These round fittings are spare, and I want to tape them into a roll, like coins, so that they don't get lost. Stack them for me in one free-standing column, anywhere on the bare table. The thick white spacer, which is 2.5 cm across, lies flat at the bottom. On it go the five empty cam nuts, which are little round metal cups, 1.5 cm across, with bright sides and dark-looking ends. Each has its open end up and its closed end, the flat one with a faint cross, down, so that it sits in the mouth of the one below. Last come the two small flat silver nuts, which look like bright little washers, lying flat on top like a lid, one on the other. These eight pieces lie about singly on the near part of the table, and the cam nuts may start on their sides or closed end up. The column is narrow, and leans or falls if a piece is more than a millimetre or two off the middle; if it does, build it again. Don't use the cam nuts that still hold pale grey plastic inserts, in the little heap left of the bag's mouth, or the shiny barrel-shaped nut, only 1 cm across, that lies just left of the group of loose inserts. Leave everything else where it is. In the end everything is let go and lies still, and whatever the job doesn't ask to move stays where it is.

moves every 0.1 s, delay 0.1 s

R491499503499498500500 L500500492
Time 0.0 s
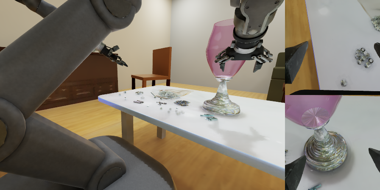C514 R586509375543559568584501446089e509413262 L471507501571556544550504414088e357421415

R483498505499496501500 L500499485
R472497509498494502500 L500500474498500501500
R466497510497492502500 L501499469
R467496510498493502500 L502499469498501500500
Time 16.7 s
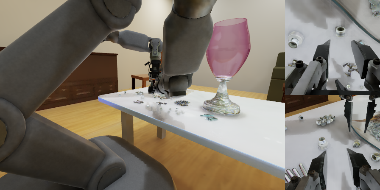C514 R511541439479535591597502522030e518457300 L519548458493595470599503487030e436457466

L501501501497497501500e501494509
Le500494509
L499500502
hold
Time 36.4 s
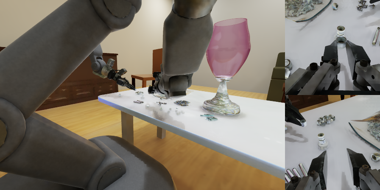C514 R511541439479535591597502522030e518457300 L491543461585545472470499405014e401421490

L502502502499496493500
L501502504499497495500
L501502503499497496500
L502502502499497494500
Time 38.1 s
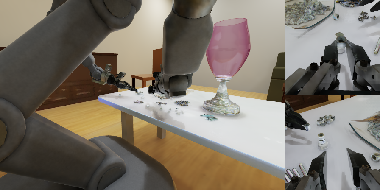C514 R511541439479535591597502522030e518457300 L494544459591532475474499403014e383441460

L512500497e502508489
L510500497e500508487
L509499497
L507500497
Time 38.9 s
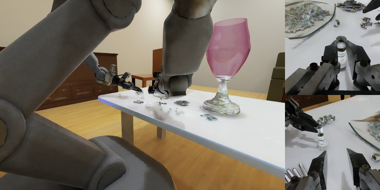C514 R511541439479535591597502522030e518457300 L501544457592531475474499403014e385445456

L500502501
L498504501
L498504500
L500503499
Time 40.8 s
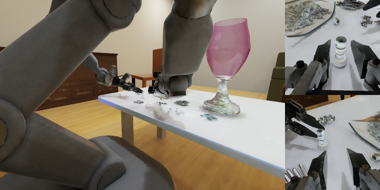C514 R511541439479535591597502522030e518457300 L501546456592531475474499403029e385447451

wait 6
L496492501
L491484503
L480484508500495501500
L473487511500491502500e472480486
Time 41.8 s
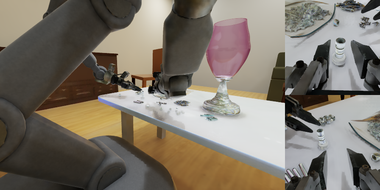C514 R511541439479535591597502522030e518457300 L498542458592532477476499403029e382444451

L472491506500492502500e475483483
L473493509501490502500
L470496512501489503500
L468499509500490503500
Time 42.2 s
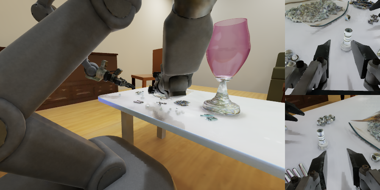C514 R511541439479535591597502522030e518457300 L486540464593535491491499400029e372437446

L469503510500489503500e486490479
L469507511500488503500e489495474
L470509512500489503500
L473511511500491502500
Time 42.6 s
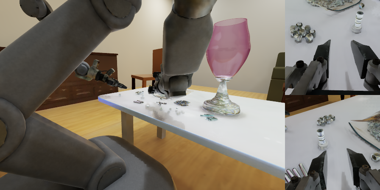C514 R511541439479535591597502522030e518457300 L473542469592540506507499400029e366433439

L478511510500492502500
L481511506500493502500e499504479
L485508506500494501500e500505478
L487507506500495501500
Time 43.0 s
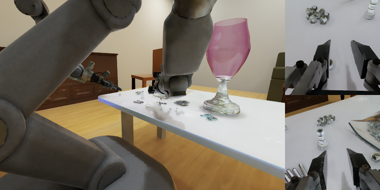C514 R511541439479535591597502522030e518457300 L465546472589542516518499402029e365433434

L492504504
L494503503500498501500
L495503503500497501500e502504485
L494504503e503506482
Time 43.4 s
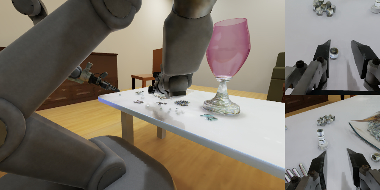C514 R511541439479535591597502522030e518457300 L461548474588543520522500402029e365433430

L494503503500497500500
L493503505
L494503502500498500500
L497502501e502503492
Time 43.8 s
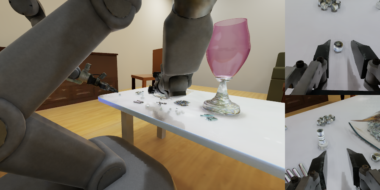C514 R511541439479535591597502522030e518457300 L459549475587544522525500403029e366435426

Le502502492
hold
hold
hold
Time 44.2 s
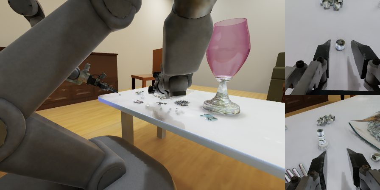C514 R511541439479535591597502522030e518457300 L458549476587544524526500404029e366436424

hold
L503505500
L506508501
L507508501
L506506500
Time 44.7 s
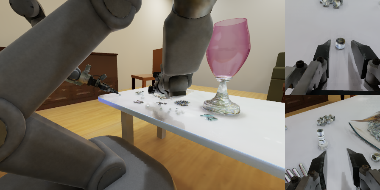C514 R511541439479535591597502522030e518457300 L459551476587544523526500403029e368438424

L505505500e507509490
L506505501e508510489
L505504505
L505504505
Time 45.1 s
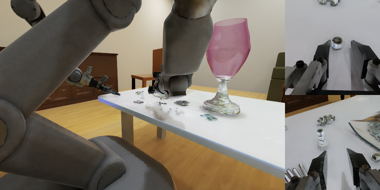C514 R511541439479535591597502522030e518457300 L462554475587544523526499403029e371441421

L504502502500500500495
L502501500500500500495
L501500500500500500494
L501500500500500500494
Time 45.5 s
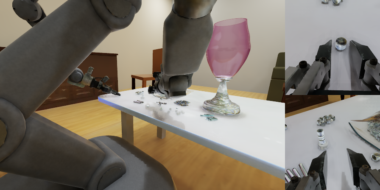C514 R511541439479535591597502522030e518457300 L462554476587544523526500403025e371442421

L501500500500500500494
L501500500500500500494
L501499500500500500494
L501499500500500500494
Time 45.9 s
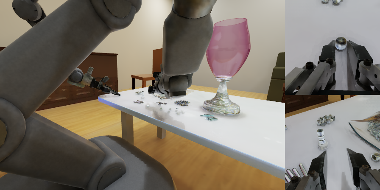C514 R511541439479535591597502522030e518457300 L462554476587544523526500403017e372442421

L501500500500500500494e502502496
L500500500500500500495e502502496
L499500500500500500495
L499500500500500500495
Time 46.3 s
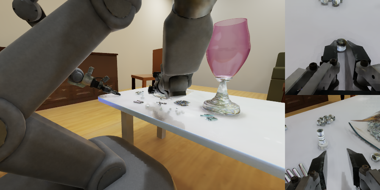C514 R511541439479535591597502522030e518457300 L463554476587544523526500403014e372442420

L499500500500500500507
hold
hold
hold
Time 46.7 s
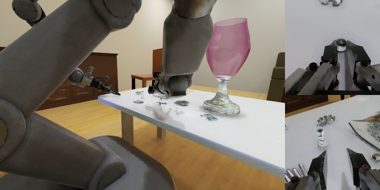C514 R511541439479535591597502522030e518457300 L463554476587544523526500403014e372442420

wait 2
L501496499499500503500
L502492498498499505500
L505492495497498510500
L508494494496498515500
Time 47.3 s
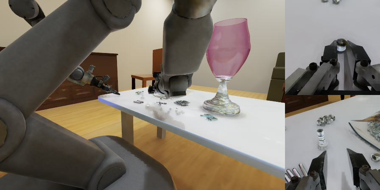C514 R511541439479535591597502522030e518457300 L462554476583551524528499404014e369439419

L512492492496498516500
L512492492496498516500e493490495
L513492491495498516500
L513492493495498515500
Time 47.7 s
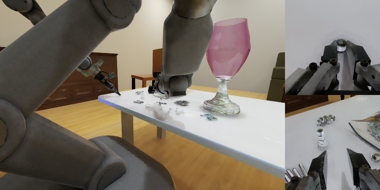C514 R511541439479535591597502522030e518457300 L463554473565573522532501405014e365434418

L513492492495498515500
L514493494495498516500
L516493495494498515500
L516493494494498515500
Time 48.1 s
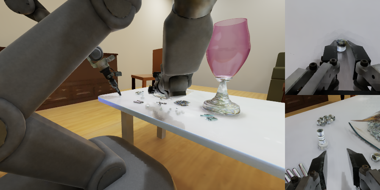C514 R511541439479535591597502522030e518457300 L464554469542589518536501407014e367436422

L515495495494497515500
L515496494494498515500e523471656
L499501493493499522500e548464664
L487504491492498528500e570466646
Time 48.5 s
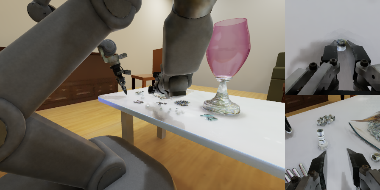C514 R511541439479535591597502522030e518457300 L475552466530595511540498408014e375437447

L477504498492498532500e583468624
L474503505493498533500e591469602
L479501511493498532500e595470582
L488499513494499528500e596472563
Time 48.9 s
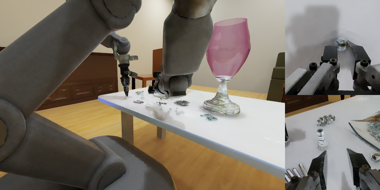C514 R511541439479535591597502522030e518457300 L474554458502600497544497410014e399431482

L498499514495499524500e595472546
L504500514496500518500
L501502512499500510500
L500502509498499509500e551481509
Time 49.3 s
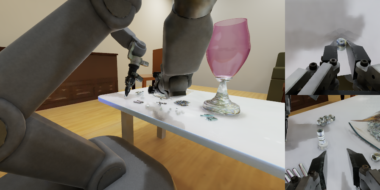C514 R511541439479535591597502522030e518457300 L474553458472595487546501411014e434422499

L499501499495498512500e575471506
L504501509499501508500
L499504515502501504500
L495507505e518495498
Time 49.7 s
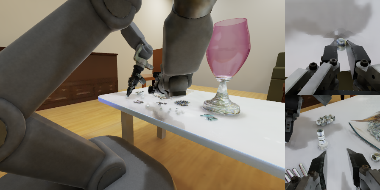C514 R511541439479535591597502522030e518457300 L475554458462591482547503412014e455415500

L499506500499500502500e521494497
L499503504500500501516
L499502505501500500516
L498500503501500500511
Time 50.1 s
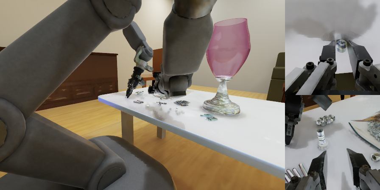C514 R511541439479535591597502522030e518457300 L474556458460590481548502412022e460414499

L499500502
L498499501
L498499501
hold
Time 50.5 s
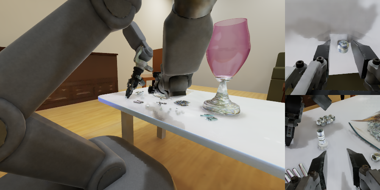C514 R511541439479535591597502522030e518457300 L474556458460590481548503412029e460414499

hold
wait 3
L500498500501500498500
L500495500503500495500
L498494499506500489500
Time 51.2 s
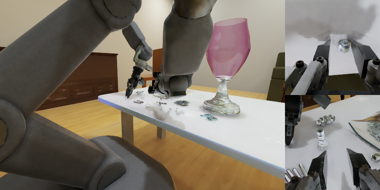C514 R511541439479535591597502522030e518457300 L474555459463591483548503412029e458412500

L498495496508500485500e480481511
L494494491507501484500e478484509
L495494491507502484500
L493494491508500484500
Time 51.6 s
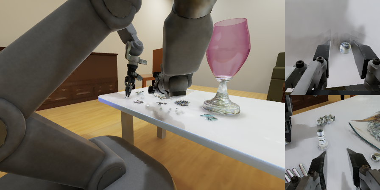C514 R511541439479535591597502522030e518457300 L475554461485599496549504413029e449407504

L494495491508500484500
L492496489507501485500
L493497491507500485500e469510497
L492497491507500484500e470514495
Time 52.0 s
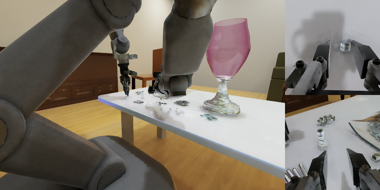C514 R511541439479535591597502522030e518457300 L475552460510599509549503413029e437407505

L492498491508500484500
L492499491508500485500
L491500492508500485500
L491501494508500485500
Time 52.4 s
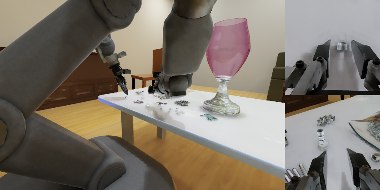C514 R511541439479535591597502522030e518457300 L475550459536591522550501413029e428414502

L490503496508500485500e471528483
L491504497509500485500e465529479
L490504499509498485500
L493504498509499485500
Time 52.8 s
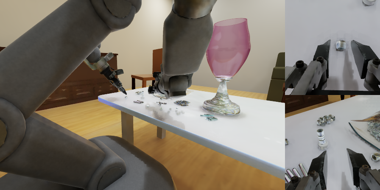C514 R511541439479535591597502522030e518457300 L473549458557575533550500413029e418424495

L494505498509500485500e470529471
L494504498509500485500e442525458
L490504503510498485500
L490505504508497489500
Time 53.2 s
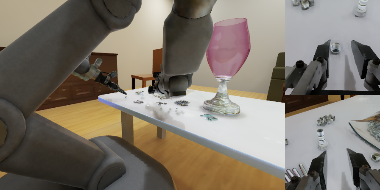C514 R511541439479535591597502522030e518457300 L474548456574554540548498412029e403435482

L489506507506497493500
L491504507503498497500
L492503507
L499501502
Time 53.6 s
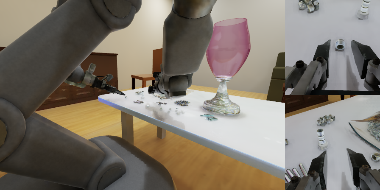C514 R511541439479535591597502522030e518457300 L471549457578544544550499413029e384438465

hold
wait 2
L502505500
L504508500
L505508500
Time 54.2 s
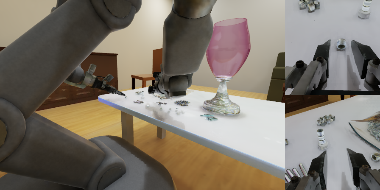C514 R511541439479535591597502522030e518457300 L472550457578544544550499413029e384439464

L503507501
L504506502e496504489
L504505503e495503488
L503505503
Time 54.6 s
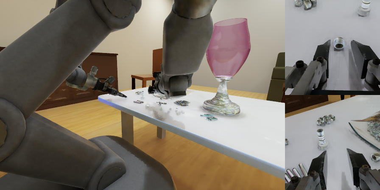C514 R511541439479535591597502522030e518457300 L474553457578544544550499413029e384440461

L502505503
L501503502500500500495
L501501502501500500495e498501495
L501500501501500500494e497501495
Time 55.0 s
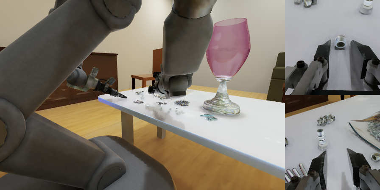C514 R511541439479535591597502522030e518457300 L474554458578544544550499413027e384441460

L500500499500499500494
L500500499500500500494
L501500500500500500494
L501500500500500500494
